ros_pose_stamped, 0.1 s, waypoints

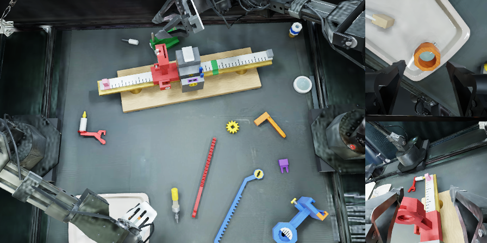R 265 62 223, -28 93 -25, 88 14 -46, 65. L -220 144 60, 0 -1 -100, 70 -72 1, 60. Camera -171 13 885, 27 -1 -96, -3 -100 0
right_pose: {position: {x: 0.2650, y: 0.0624, z: 0.2227}, orientation: {x: -0.613, y: -0.499, z: -0.233, w: 0.567}}
right_gripper: {position: 0.0650}
left_pose: {position: {x: -0.2200, y: 0.1444, z: 0.0596}, orientation: {x: 0.926, y: 0.377, z: -0.005, w: 0.005}}
left_gripper: {position: 0.0604}

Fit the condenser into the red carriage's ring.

right_pose: {position: {x: 0.2641, y: 0.0625, z: 0.2225}, orientation: {x: -0.612, y: -0.499, z: -0.234, w: 0.567}}
left_pose: {position: {x: -0.2182, y: 0.1452, z: 0.0478}, orientation: {x: 0.925, y: 0.379, z: -0.005, w: -0.001}}
left_gripper: {position: 0.0609}
